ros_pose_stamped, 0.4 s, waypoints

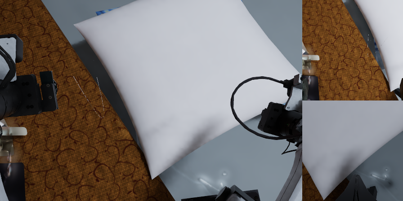R 214 -292 601, 51 10 -86, -30 -91 -29, 0. L 276 218 765, 50 -2 -87, -1 -100 1, 98. Camera 57 -4 1264, 32 -2 -95, -11 -99 -2
right_pose: {position: {x: 0.2141, y: -0.2920, z: 0.6015}, orientation: {x: -0.945, y: 0.185, z: -0.248, w: 0.102}}
right_gripper: {position: 0.0000}
left_pose: {position: {x: 0.2757, y: 0.2183, z: 0.7652}, orientation: {x: 0.967, y: -0.003, z: 0.256, w: 0.008}}
left_gripper: {position: 0.0982}

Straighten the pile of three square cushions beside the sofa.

right_pose: {position: {x: 0.1874, y: -0.3413, z: 0.4522}, orientation: {x: -0.873, y: 0.324, z: -0.291, w: 0.221}}
